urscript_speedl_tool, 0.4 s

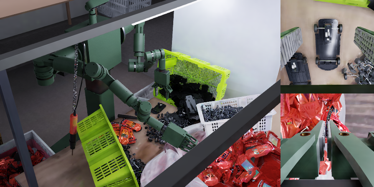R 303 1054 1042, 85 31 -43, 29 -95 -12, 3. L 147 1214 1734, 4 100 7, 83 0 -56, 74. Camera 1292, 0 56 83, 100 0 0

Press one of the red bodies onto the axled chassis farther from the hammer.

speedl(in_tool([0.300, 0.004, -0.174, 0.12, 0.62, -0.91]), a=5) # right
rq_move(255) # right
speedl(in_tool([0.000, 0.000, 0.000, 0.00, 0.00, 0.00]), a=5) # left
rq_move(29) # left
